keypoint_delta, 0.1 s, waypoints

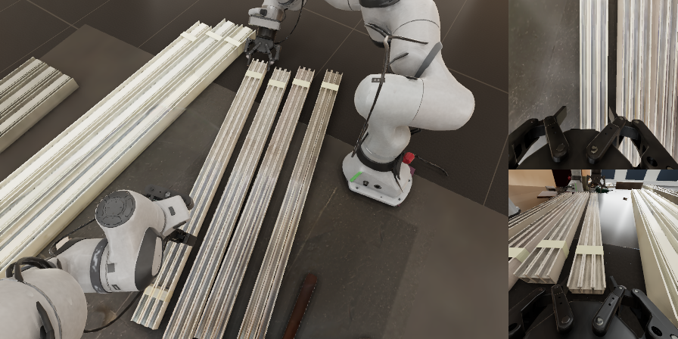R 15 868 929, -26 63 -74, -95 -3 31, 80. L -226 825 221, 4 99 13, 95 0 -32, 88. Camera 886, 0 88 47, 100 0 0

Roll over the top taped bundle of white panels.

R503451505508496496499501500 L500469499496500503504499501
